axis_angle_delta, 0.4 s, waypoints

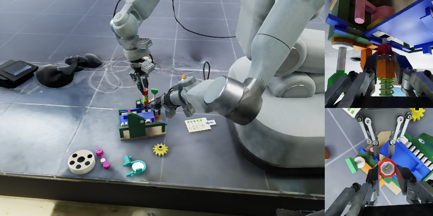R 431 -54 182, -20 15 -97, 57 82 1, 27. L 424 -50 99, 65 -46 -61, 58 81 0, 23. Camera 368 863 873, -1 -76 -65, -100 2 0

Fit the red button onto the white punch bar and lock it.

right position: -0.1 0.0 -0.8; rotation: -0.88 0.23 0.43 0.2; gripper: 0.0
left position: 0.0 0.0 0.0; gripper: 1.9
